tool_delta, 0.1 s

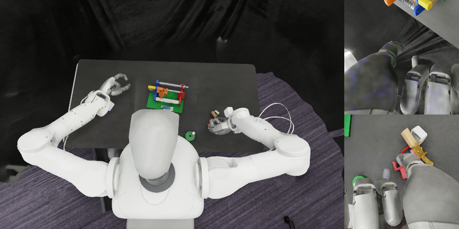R 253 1174 320, -37 68 63, 69 -26 68, 28, tips -39 -80 196, -36 -115 195, -17 -77 100, 3 -78 93, 23 -84 83. L -231 1045 509, 79 52 32, -45 13 89, 30, tips -45 75 198, -43 113 198, -20 75 101, 1 77 96, 18 80 85. Camera 1240, 1 95 30, 100 -1 0

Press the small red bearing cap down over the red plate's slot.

R498499499500499502502t500499500i500501500 L501501498500498499502t500500500i500500500r500500500l500500500
